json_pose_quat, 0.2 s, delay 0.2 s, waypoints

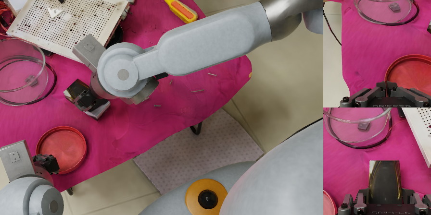R 529 138 25, 46 21 -86, 42 -91 0, 51. L 441 293 17, 65 -6 -76, -10 -99 -1, 4. Camera 11 204 850, 44 -22 -87, -46 -89 0
{"right": {"position": [0.529, 0.138, 0.025], "rotation": [0.057, -0.943, -0.205, -0.256], "gripper": 0.051}, "left": {"position": [0.441, 0.293, 0.017], "rotation": [0.015, 0.937, -0.049, 0.345], "gripper": 0.004}}

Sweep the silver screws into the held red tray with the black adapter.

{"right": {"position": [0.520, 0.132, 0.035], "rotation": [0.057, -0.944, -0.206, -0.253], "gripper": 0.009}, "left": {"position": [0.440, 0.291, 0.019], "rotation": [0.018, 0.936, -0.052, 0.347], "gripper": 0.000}}
